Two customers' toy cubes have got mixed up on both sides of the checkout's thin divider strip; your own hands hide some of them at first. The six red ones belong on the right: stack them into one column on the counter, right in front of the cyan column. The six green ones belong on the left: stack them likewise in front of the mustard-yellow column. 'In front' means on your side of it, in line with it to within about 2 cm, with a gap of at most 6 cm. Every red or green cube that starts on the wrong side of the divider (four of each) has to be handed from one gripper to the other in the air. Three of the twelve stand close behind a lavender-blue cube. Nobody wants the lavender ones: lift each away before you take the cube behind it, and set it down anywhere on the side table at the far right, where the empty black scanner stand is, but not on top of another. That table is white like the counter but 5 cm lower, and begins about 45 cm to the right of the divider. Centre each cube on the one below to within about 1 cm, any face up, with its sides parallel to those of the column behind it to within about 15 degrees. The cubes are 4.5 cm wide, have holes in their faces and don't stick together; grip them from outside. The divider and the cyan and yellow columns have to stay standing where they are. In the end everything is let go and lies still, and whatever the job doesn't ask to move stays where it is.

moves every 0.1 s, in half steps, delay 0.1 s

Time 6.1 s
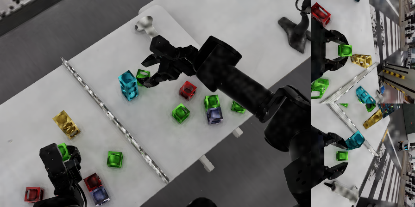C569 R489775386431571518525500597059e580695311 L427776315467570563589501545044e467714195

L534504509501484498490e513502509
L526508511501486498490e496498512
L514506516498486504490
L533500527500488500490
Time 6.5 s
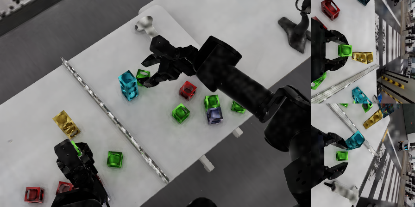C569 R489775386431571518525500597059e580695311 L434777318460571558582500557044e473715199

L519502515500490500490
L510508510500492500490e486496513
L507512508500494500490e474494511
L503512506499496502490
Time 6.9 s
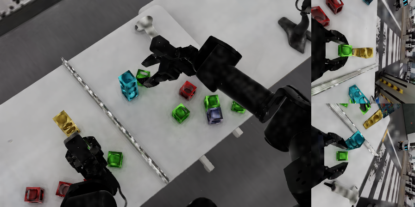C569 R489775386431571518525500597059e580695311 L438778321456571556578499562044e476714203

L508512506498496499490
L510512507498494499490
L507510508499494502490e482494513
L506508506e471492507
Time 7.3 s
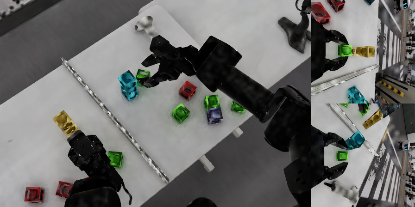C569 R489775386431571518525500597059e580695311 L440780323455571554576499565044e475714206

L496504500
hold
hold
hold
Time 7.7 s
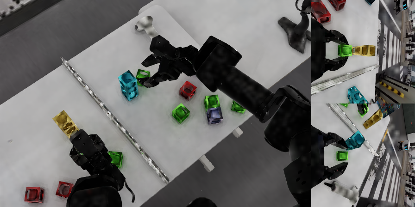C569 R489775386431571518525500597059e579695311 L440781323454571553576500565044e472713207

hold
R499512502 L496516503
R499526502 L492530507
R500544500 L495532504
R500554500 L498526504e476492512
R503548499 L501516503e470490509
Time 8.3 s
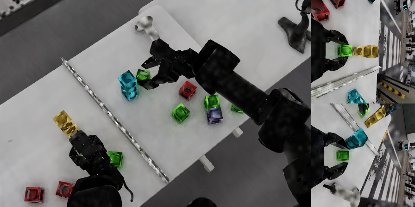C569 R489782387431570518525500597059e576696311 L439786324454571553575500566044e471712209

R502534501 L496508500
R501516503500500500460 L502504501500500500525
R500508500500500500460 L502504501499500497525
R500502500500500500460 L501500503501500498522e483494502
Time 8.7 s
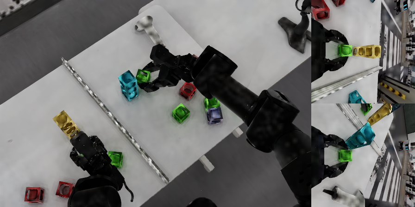C569 R489788387431570518526500597044e569695311 L439788324454571553575500566057e468711210

R500500500500500500460 L499498502500500500510e483496502
R500486500498500499460 L504488493
R501472498498500499460 L514478487
R502448501 L520464479503504499500
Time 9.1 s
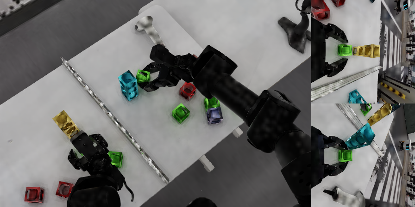C569 R489787386432571518526501597044e571696311 L440786324454571553576501565067e466711208

R502436501 L523456474504506500500
R507428490 L533458472513516505500e460502435
R514430478 L544462474520528509500e453496423
R521436468 L551474468519534510507
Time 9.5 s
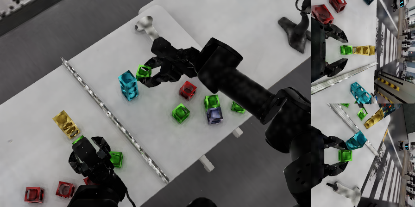C569 R492774384432571518526501596044e584695310 L444776318457564564582499557067e460711196

R523438465 L556474471519534508507
R523440460 L555474470520532509505
R521444457 L551476468519532510500
R511454445 L556480467519534508500
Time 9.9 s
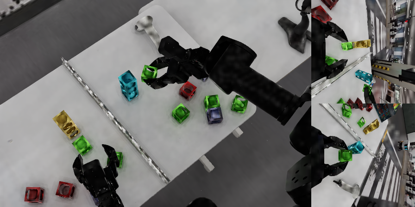C569 R496764378432571518526501596044e596694307 L452770314467551579592499538073e454710183

R506464438 L552480467519532508500
R502472428490498506490 L550480466518532509500
R499476429480498512490 L550482466518532509500
R498480431474498515490 L547480466520530509500
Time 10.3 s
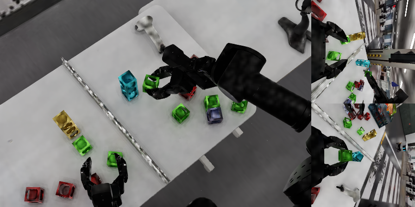C569 R497758365430570514526506596044e604694303 L462764309485536592599503515073e449706174

R495482429471498516490 L548484465519530508500
R492484430470498518490 L544488465516530509500
R490486429470498518490 L539486466516530509500
R490490429470498518490 L535486469516526509500e499496486
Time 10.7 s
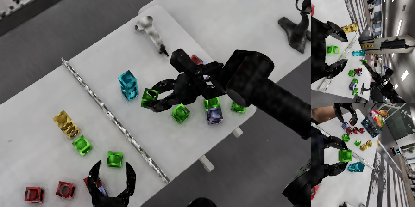C569 R496755350422562499522529593044e608695298 L472758304504521598599510494073e447704169

R489490428468498517490 L531486471516524509500e501498489
R490490429468498517490 L528488474513520505500
R491492432470498518490 L523490478512520504500
R491496432468498517490 L522492480511518506500
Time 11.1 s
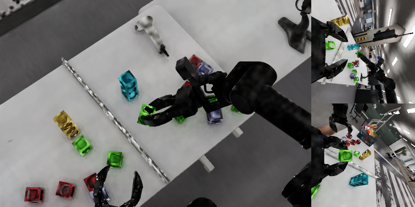C569 R493752336415550485516552584044e609698292 L479754299521511597596517478073e447703167

R489496431468500517490 L516490483511516506500
R489496431469500515490 L516490486508514502500
R489496428468498517490 L514492487507510504500
R492498460483498511490 L509496491504506502500
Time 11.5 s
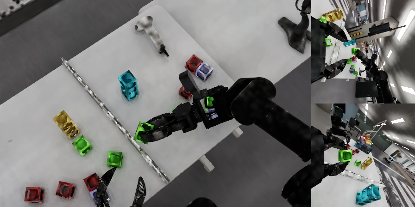C569 R491751321410535475508570571044e609702286 L483752296531505595592524468073e446703168

R493500462484500509490 L506498494
R490496459481498510490 L503494495
R492500455481498510490 L506494494501500498500
R495498475490500506490 L504498493
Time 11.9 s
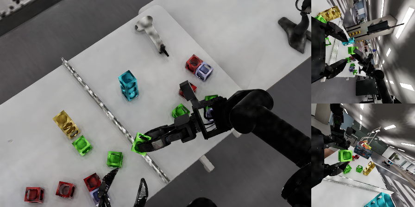C569 R489751313408525471502579561044e607704282 L485751295533504594591525467073e446703168

R497498476491500504490 L503500495
R494496477491498504490 L501500494
R494496477493498505490 L501500494
R495498479494498503490 L501502494
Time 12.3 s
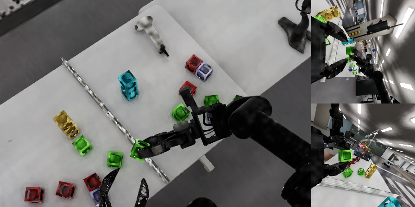C569 R488751309407520469499583556044e607705280 L485750295533504594591525467073e446703168

R497498480494500503490 L500502496
R496496482494500503490 L500500496
R496496482495498504490 L500500496
R496494482495498504490 L501500498
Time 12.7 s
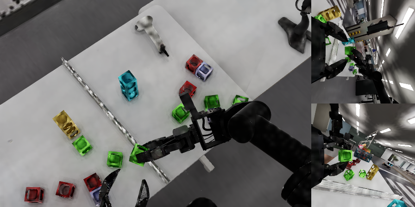C569 R488751305407517469498585553044e607706278 L486751294533504594591525467073e446703168

R499498488
R498498495
R498496499
R498496499
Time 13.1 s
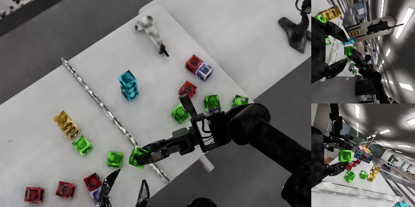C569 R488751304407516468497586552044e607706277 L486751294533504594591524467073e446703168

R498496499
R498496499
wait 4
L504500514
L508500527500502500500
L517498548
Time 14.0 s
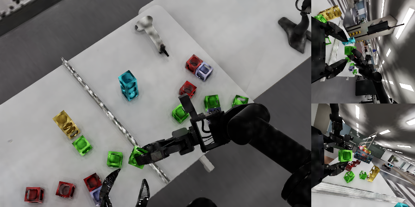C569 R487751304407515468496586551044e606706277 L486751295533504594591524467073e446703169

L519498558
L517498548503502499484
L511500535502500501484
L505502521500500500460
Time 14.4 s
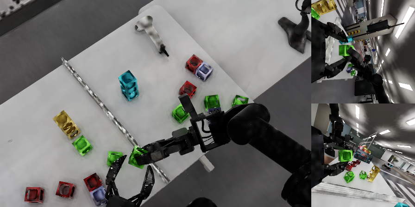C569 R487751304407515468496586551044e606706277 L490751305534503594591524466066e449706176

L505498512500500500460
L502498505500500500460
L501498503500502500460
R501498498500500500531 L501498503500502500460
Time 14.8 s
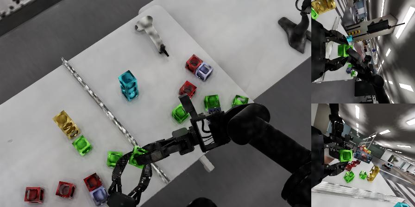C569 R488751304407515468496586551044e607706277 L490751307534503594591524466044e450707177

R501498498500500500531 L501498503502500501460
R514498503500500500528
R528498511500500500514
R546496520502502496505 L492500494498498499490
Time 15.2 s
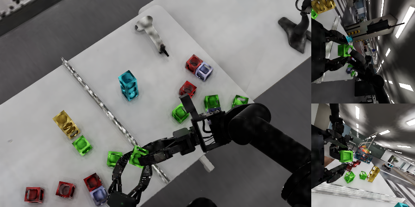C569 R489751304407515467496586551072e608705277 L490751307534503594591524466044e450707177

R555494525503506495500 L482502486498496499490
R561504530507514483500 L465508497493484496490
R560514537510524473500 L451512510489472492490
R559514538511526472500 L449510518488466489490
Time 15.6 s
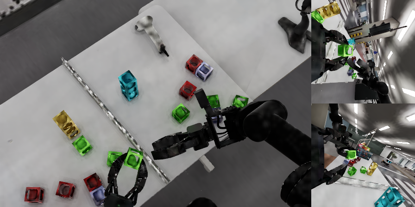C569 R499751309406524475507584554074e615701275 L485753306526506596594521473044e449707175

R557516537511526472500 L447514519486466488490
R554516538511526472500 L447512522486466488490
R554514538508524472500 L447508524487464491490e528512495
R555516541508524472500 L447510522487464491490e531516501
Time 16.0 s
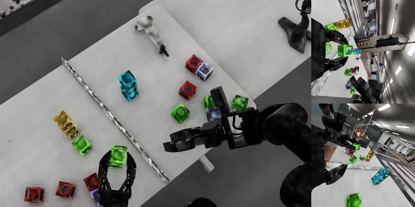C569 R510755317410544495534576555074e622698266 L473756311502516599599512496044e452708174

R554516543511526472500 L446510521486464488490
R553516540511526472500 L443512522486466488490
R553516537511526472500 L444508524488466489490
R553516540511526472500 L442512523487464491490
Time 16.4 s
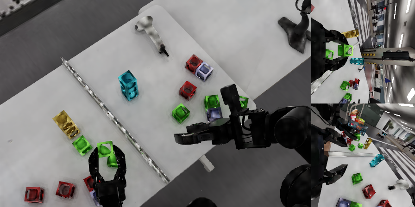C569 R522759326423562514559562551074e624697260 L462760315480527594598504520044e457711176

R552516539510524473500 L444510524487464491490
R553516542511524472500 L441510525488464489490
R552516539511526472500 L440512522487466491490
R549514540510526473500 L444512520489468492490
